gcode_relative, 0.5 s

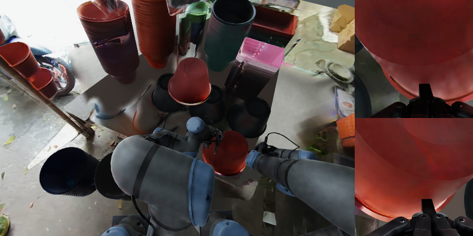R 364 -464 170, 37 30 -88, 90 -35 26, 0. L 449 -249 169, 7 -46 -88, -91 34 -25, 0. Camera 126 -4 1070, 47 -4 -88, -4 -100 2

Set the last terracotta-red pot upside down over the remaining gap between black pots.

T1 G91 G1 X20.0 Y-5.4 Z119.1 A0.1 B-0.1 C0.6 S0.1
T2 G91 G1 X16.6 Y-4.7 Z119.2 A0.0 B0.2 C0.9 S0.2
